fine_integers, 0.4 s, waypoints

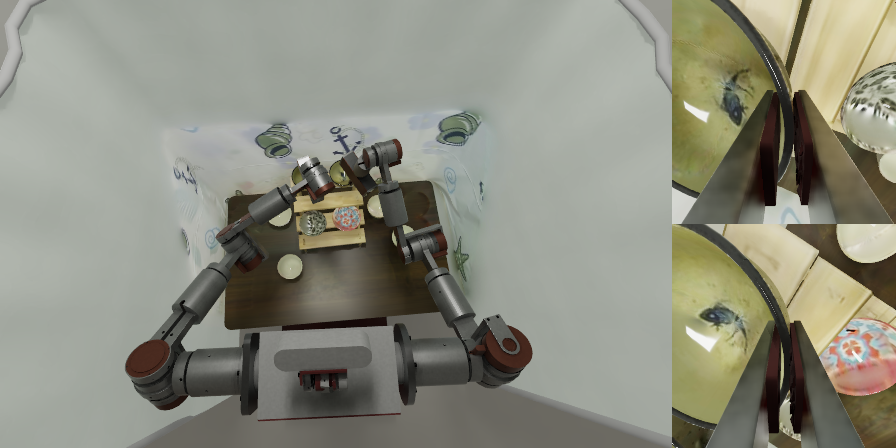R 623 -104 290, 20 13 -97, -81 -54 -24, 3. L 609 56 290, 22 7 -97, -92 -32 -23, 6. Camera 74 -34 1425, 32 0 -95, -4 -100 -1
62278,-10418,28958,-25798,13826,-1790,339,60895,5646,28982,-24046,17058,-2036,595

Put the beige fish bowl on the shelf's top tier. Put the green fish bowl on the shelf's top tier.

62461,-10387,28583,-25785,13879,-1813,0,61150,5572,28321,-23991,17083,-2017,0
